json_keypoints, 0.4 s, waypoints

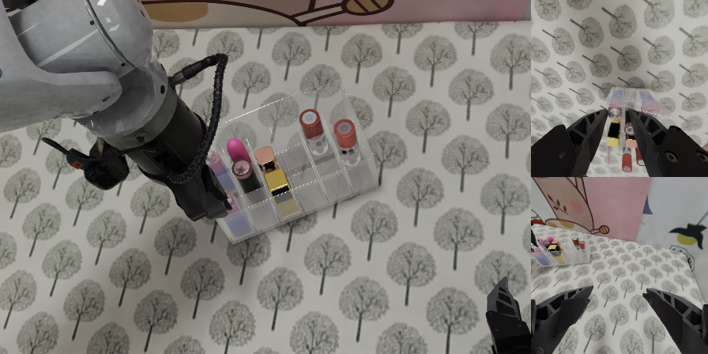R 363 -304 132, 79 20 -58, 27 -96 2, 79. L 455 14 81, -1 -16 -99, 88 47 -8, 30. Camera 170 -217 713, 42 26 -87, 14 -97 -21
{"right": {"points": [268.8, -328.5, 202.0, 350.1, -256.5, 130.9, 376.3, -351.8, 133.2]}, "left": {"points": [456.1, 33.6, 199.9, 477.1, 26.2, 79.4, 433.1, 2.7, 83.6]}}

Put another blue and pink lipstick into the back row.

{"left": {"points": [456.4, 33.8, 196.6, 469.4, 22.1, 76.8, 441.0, 7.0, 79.5]}}
